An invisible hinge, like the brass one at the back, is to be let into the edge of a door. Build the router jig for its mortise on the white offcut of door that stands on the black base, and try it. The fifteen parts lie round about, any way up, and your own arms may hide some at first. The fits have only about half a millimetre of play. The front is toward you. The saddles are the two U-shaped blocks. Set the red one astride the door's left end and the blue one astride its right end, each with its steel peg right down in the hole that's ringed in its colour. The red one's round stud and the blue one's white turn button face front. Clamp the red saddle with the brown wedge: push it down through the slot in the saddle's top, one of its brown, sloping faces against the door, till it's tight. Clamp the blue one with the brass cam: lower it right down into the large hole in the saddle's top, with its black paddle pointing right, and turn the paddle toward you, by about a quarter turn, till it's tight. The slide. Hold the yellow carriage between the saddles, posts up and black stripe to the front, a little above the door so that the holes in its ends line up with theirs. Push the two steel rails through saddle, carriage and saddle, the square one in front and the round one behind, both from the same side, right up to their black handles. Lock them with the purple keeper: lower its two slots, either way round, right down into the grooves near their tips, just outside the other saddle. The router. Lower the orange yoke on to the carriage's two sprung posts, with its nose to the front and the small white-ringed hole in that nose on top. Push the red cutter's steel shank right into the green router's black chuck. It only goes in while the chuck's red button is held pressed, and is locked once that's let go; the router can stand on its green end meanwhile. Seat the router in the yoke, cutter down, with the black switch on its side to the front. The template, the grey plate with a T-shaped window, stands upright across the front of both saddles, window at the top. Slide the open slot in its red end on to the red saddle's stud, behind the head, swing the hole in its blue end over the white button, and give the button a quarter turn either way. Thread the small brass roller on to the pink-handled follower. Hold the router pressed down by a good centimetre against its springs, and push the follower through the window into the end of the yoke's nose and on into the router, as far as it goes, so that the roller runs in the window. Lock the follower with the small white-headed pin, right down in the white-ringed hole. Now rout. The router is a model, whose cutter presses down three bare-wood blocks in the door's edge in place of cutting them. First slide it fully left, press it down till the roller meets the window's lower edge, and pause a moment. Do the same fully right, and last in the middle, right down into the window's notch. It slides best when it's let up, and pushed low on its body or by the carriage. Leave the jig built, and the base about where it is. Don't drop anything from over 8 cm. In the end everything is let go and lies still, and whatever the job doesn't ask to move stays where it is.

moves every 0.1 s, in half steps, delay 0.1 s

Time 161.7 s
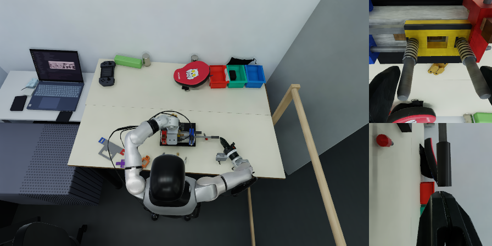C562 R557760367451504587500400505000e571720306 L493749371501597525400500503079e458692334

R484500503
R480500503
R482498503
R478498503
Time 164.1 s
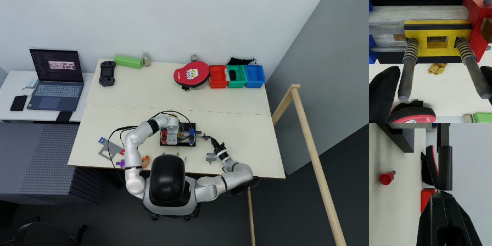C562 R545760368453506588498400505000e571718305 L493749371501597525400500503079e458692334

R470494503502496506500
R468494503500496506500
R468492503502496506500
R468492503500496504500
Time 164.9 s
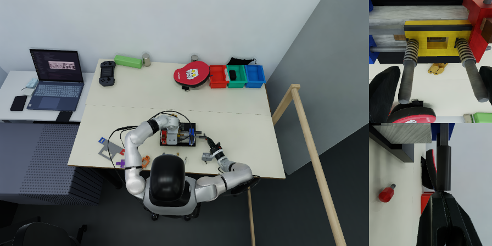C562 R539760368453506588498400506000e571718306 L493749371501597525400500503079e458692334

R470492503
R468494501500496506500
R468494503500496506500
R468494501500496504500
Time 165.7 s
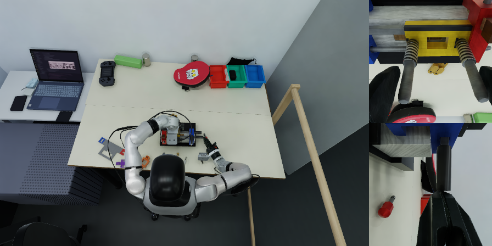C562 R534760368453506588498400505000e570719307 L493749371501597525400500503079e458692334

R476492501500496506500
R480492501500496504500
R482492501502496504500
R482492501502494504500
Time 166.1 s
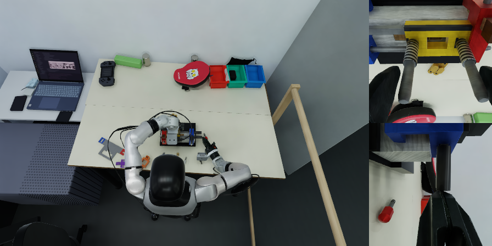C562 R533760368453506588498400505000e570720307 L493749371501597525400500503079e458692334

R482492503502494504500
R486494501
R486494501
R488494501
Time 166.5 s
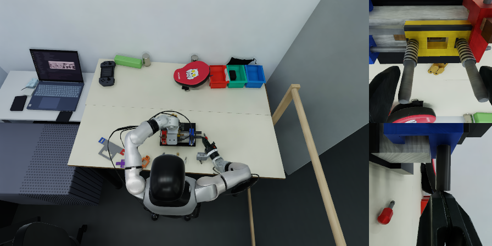C562 R532760368453506588498400505000e570719307 L493749371501597525400500503079e458692334

R488494501
R502494494500496504514 L500478496
R517494487500498502505 L500458492
R529490473500500504500 L499442486496490494500
R542492460500504502500 L501440480489482488500
R526486453500504498500 L493448478485470485500
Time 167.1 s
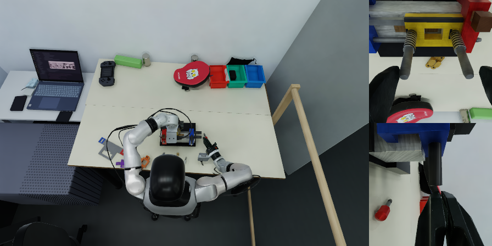C562 R535758366452504588502400505002e571718306 L492742370500597525400500499079e456689333

R504478454500500492505 L487456477483464483500
R497484470500500492505 L477466473483462481500
R499498484500500494500 L473474469483462481500
R504506494 L462484466483462481500
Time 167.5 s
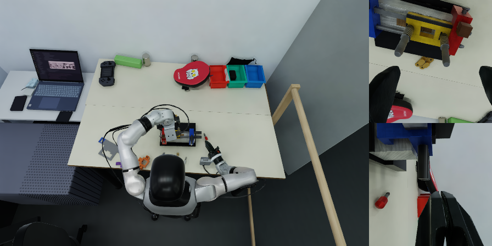C562 R535754360452504588501400505001e573714302 L488735367504598518403508477079e451686330

R508506496 L458492464483462483500
R508506496 L448504462483464483500
R508506496 L444512460483464485500
R508506496 L440518461483464485500
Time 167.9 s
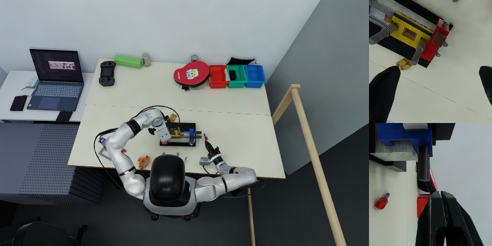C562 R535754360452504588500400504001e573714302 L480733362510599511411514456079e441684326

R506504498 L440526459483466485500
R506502500 L463520470487478489500
L463526470488480491500
L455530468487476489500
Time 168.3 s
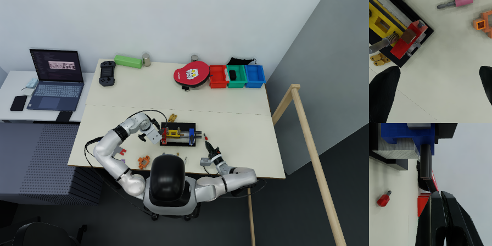C562 R536755359453505588499400505001e573713301 L468736356517598506426517435079e430686318

L455528470489478488500
L457530470489478488500
L453536470487478489500
L453534472488478491500
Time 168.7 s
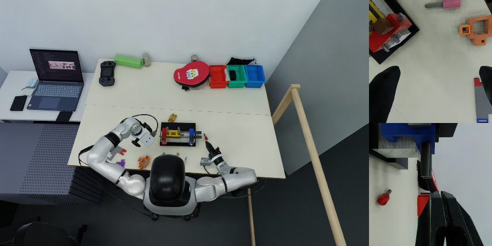C562 R536755359453505588499400505001e573713301 L459741352523597504439518423079e423689312

L455536470490480490500
L451540470489478488500
L453540470489480488500
L451542472490480490500
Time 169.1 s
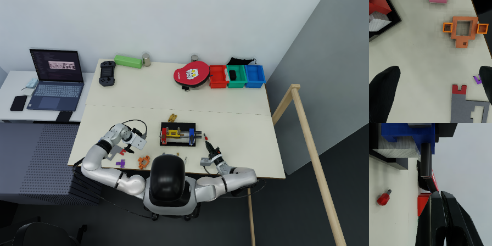C562 R536755359453505588499400505001e573713301 L449747347530595502454516413079e418693305

L447542472490476490500
L451540474490478490500
L451542474489478488500
L449546472489476486500
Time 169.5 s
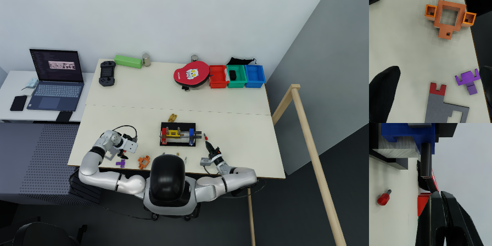C562 R536755359453505588499400505001e573713301 L441754343534594501466513407079e416695300

L455540476489476486500
L459536478491476486500
L463532480491478488500
L467530481491480488500
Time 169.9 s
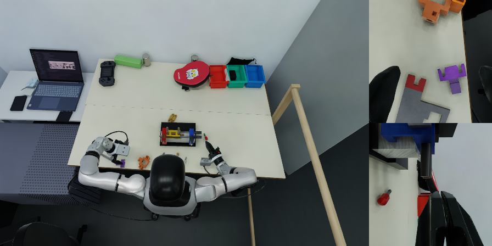C562 R536755359453505588499400505001e573713301 L430762338540592500482508402079e415698299

L475524487494484490500
L479518489496484490500
L481516489496486492500
L486514491496488492500
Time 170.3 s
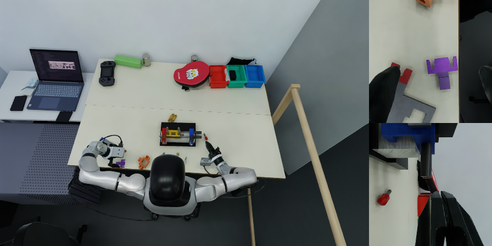C562 R536755359453505588499400505001e573713301 L425766335544590501493504400079e415699301

L488512493498490494500
L490510492498492494500
L490510492498492494500
L490510492496492494500
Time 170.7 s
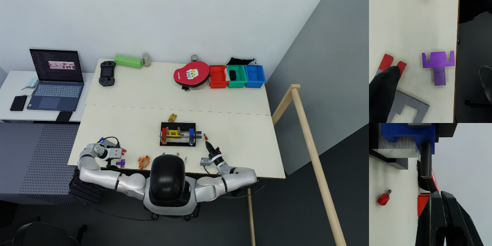C562 R536755359453505588499400505001e573713301 L423768334546589502498503400079e415701302

L490508492496492496500
L496506494498494496500
L498504494
L500502494
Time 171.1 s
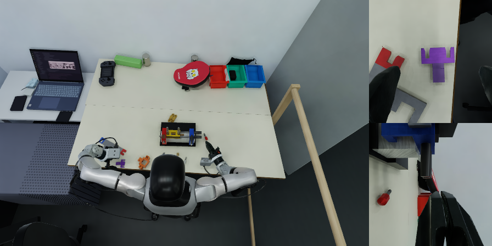C562 R536755359453505588499400505001e573713301 L421769334547588502501502400079e415702303

L500502494
L502502494
L502504494
L500502494
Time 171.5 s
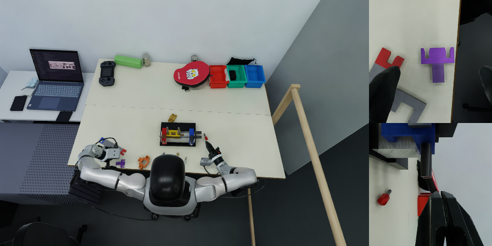C562 R536755359453505588499400505001e573713301 L421769334548588503501502400079e415702303

L500502496
hold
hold
hold
L504516500500500502480
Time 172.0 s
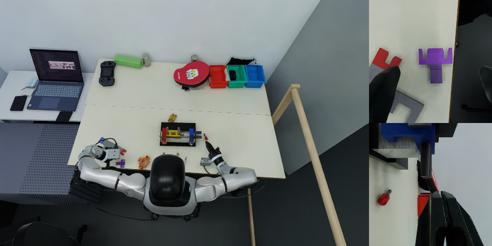C562 R536755359453505588499400505001e573713301 L422769334548588502502501400079e415702303

L508528500500498502480
L510534500500500502489
L508528500
L506522502
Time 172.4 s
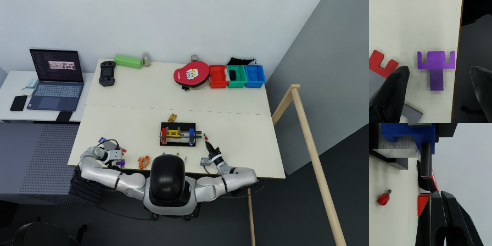C562 R536755359453505588499400505001e573713301 L423774334548588503503502400061e416704304

L502516500
L504514500
L504514500498500502500
L504516500
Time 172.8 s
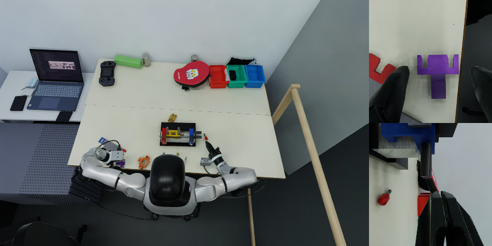C562 R536755359453505588499400505001e573713301 L424776334548588503503502400061e416705306

L504518498
L502512498
L498506500e498508494
Le498506492
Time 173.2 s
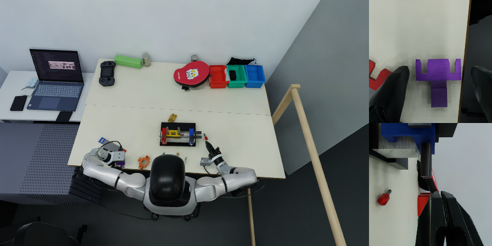C562 R536755359453505588499400505001e573713301 L425779334548588503504501400061e416706307

L498500504
L500500504
hold
hold
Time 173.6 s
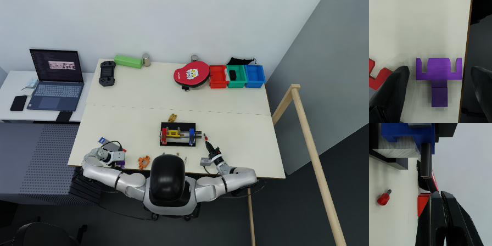C562 R536755359453505588499400505001e573713301 L425779334548588503504501400061e416707306

hold
L500500500502500500460
L500500500502500500460
L498500502502498500460
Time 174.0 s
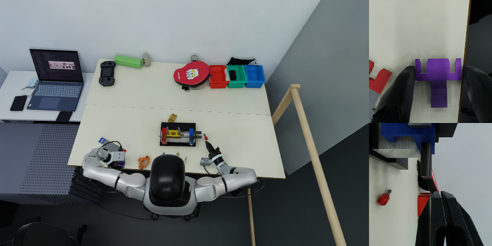C562 R536755359453505588499400505001e573713301 L425779334548588503503501400046e416707306

L500500502500500500460
L500500500500500500460
L498500500500500500460
hold
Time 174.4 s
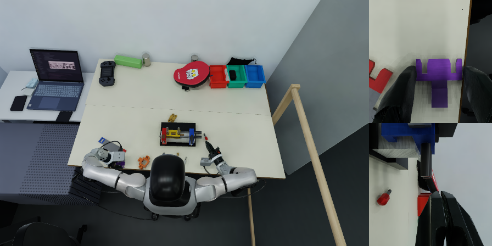C562 R536755359453505588499400505001e573713301 L425779334548588503503502400045e416707306

hold
hold
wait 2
L500484500498496500490
L500466500500490500490
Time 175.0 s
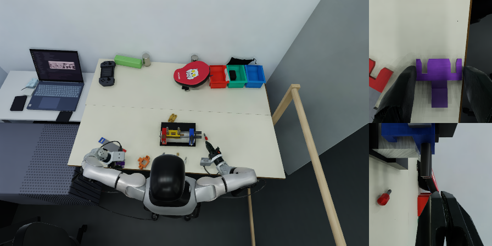C562 R536755359453505588499400505001e573713301 L424779334547588503503502400045e416706305

L506460506500476498490
L508468508498466498490
L511476516498458498490
L511478526498456498490
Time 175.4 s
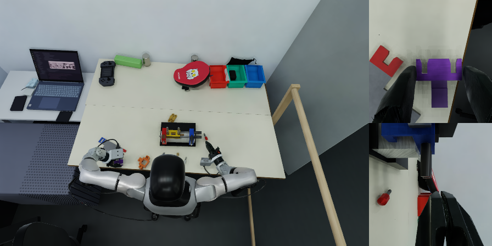C562 R536755359453505588499400505001e573713301 L424773335545589511519502402045e415702300

L514480533500456498490
L512482540500454498490
L512484544500454498490
L512484548500454498490
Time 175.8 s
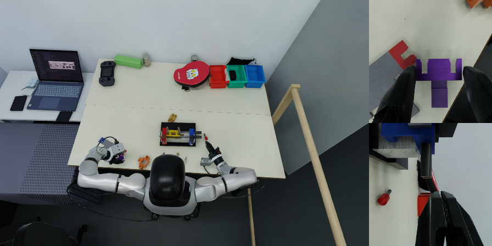C562 R536755359453505588499400505001e573713301 L425770341540589522545501411045e415699297

L510486552502454498490
L512488554502454498490
L512490555502454498490
L513490557502456498490
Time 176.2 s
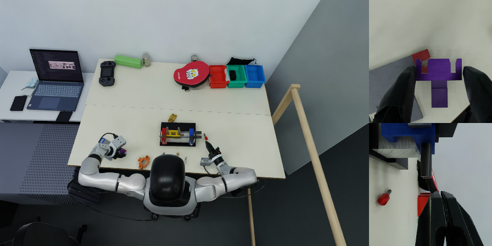C562 R536755359453505588499400505001e573713301 L425769349532589532569501427045e415699299

L513492557502456498490
L511492560502454498490
L509494558504452498490
L508496556504452498490
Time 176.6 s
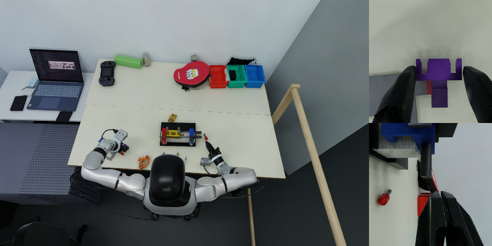C562 R536755359453505588499400505001e573713301 L427769358522590538586501449045e417700305

L508498554504454498490
L508500552504454498490
L506502546504454498490e509524526
L506502542504454496490e507528522
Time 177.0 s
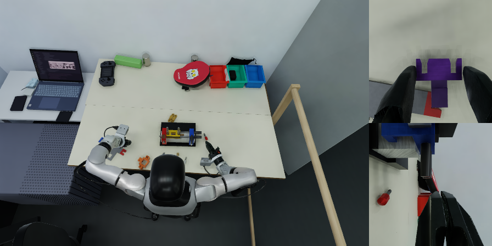C562 R536755359453505588499400505001e573713301 L427771365511590542596502471045e419701311

L508494534506470496490
L510488538510472498490
L507496530508470500490
L509498526506472498490
